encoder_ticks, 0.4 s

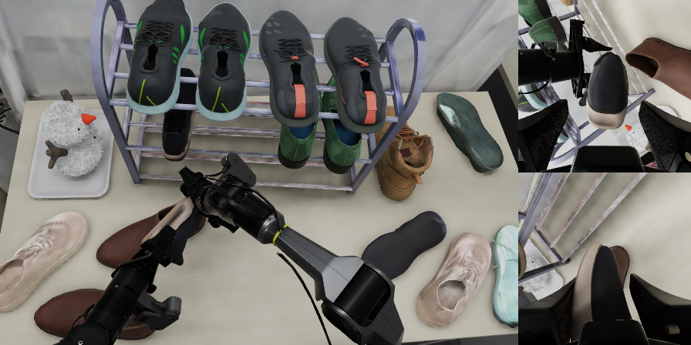R joints 44 112 -96 -7 54 93, 354 33 173, 35 21 -91, -65 -65 -40, 61. L joints -63 58 -31 74 38 26, 230 118 257, 83 -34 -43, -19 55 -81, 91. Camera -3 6 1046, 43 -10 -90, -5 -99 9
2544,3323,961,1970,2665,3105,61,1327,2708,1701,2885,2485,2340,91

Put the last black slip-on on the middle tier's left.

2544,3323,961,1970,2665,3105,20,1372,2753,1704,2929,2428,2310,91
